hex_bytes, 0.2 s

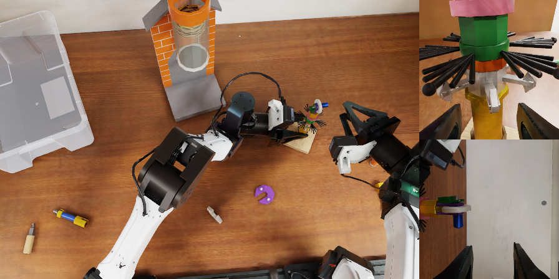R 290 652 318, -47 24 85, -4 -97 26, 31. L 243 822 358, 100 6 -5, -5 1 -100, 43. Camera 893, 0 93 37, 100 0 0

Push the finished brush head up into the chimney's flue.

800800800800800800AF7800800800800800800E46
